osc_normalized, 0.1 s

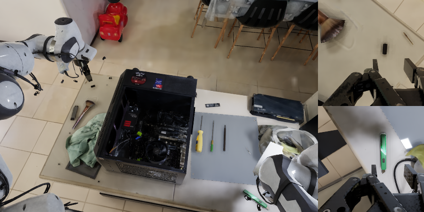R 270 -431 153, -7 5 -100, 87 -49 -8, 47. L 692 440 93, 0 0 -100, 80 60 1, 45. Camera 56 -62 966, 51 10 -85, 19 -98 0

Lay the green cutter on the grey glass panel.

[0.000, 0.009, -0.060, -0.010, 0.000, 0.012, 0.17, 0.002, 0.003, -0.040, 0.001, 0.002, -0.026, 0.12]
